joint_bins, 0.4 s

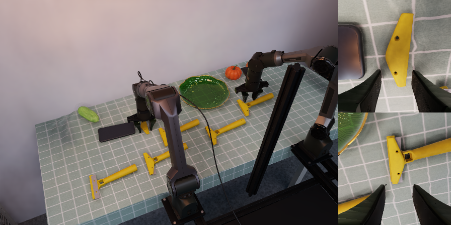R joints 25 99 -62 -9 56 43, 298 -183 98, 8 -9 -99, -22 -97 8, 36. L joints -1 124 -83 -2 56 8, 393 282 17, -6 2 -100, -17 -99 -1, 40. Camera -459 557 1016, 64 -29 -71, -42 -91 0

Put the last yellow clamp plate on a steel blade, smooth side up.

128 128 128 128 128 128 92 128 128 128 128 128 128 105
